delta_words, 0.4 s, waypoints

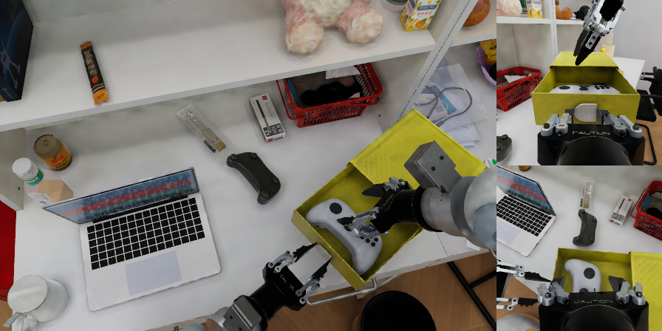R 186 657 257, -36 87 33, 69 1 72, 74. L 135 730 192, 72 30 63, 65 0 -76, 37. Camera 922, 0 89 46, 100 0 0

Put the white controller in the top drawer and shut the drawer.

R left 1 up 20 away 4 tipaway 1 open 2 L right 0 close 37
